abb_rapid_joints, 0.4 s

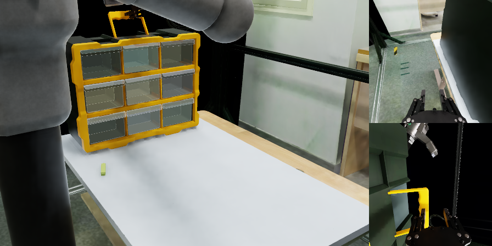R joints 68 4 -77 -77 -22 -26 21, 363 304 397, -7 96 -25, 1 26 97, 42. L joints -24 112 101 -110 -76 -42 -5, 247 489 168, 80 -17 -57, -21 -98 0, 31. Camera -113 -732 478, 51 78 -37, 84 -55 0
T_ROB_R: MoveAbsJ [68.0,4.3,-76.9,-76.8,-21.9,-26.4,21.1], vmax, fine, tool0;
T_ROB_R: g_MoveTo 41.8;
T_ROB_L: MoveAbsJ [-23.9,112.0,101.2,-109.7,-76.0,-41.9,-4.6], vmax, fine, tool0;
T_ROB_L: g_MoveTo 31.2;

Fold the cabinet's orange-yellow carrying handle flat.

T_ROB_R: MoveAbsJ [68.7,-3.1,-80.1,-71.4,-23.9,-20.6,24.7], vmax, fine, tool0;
T_ROB_R: g_MoveTo 42.0;
T_ROB_L: g_MoveTo 31.7;
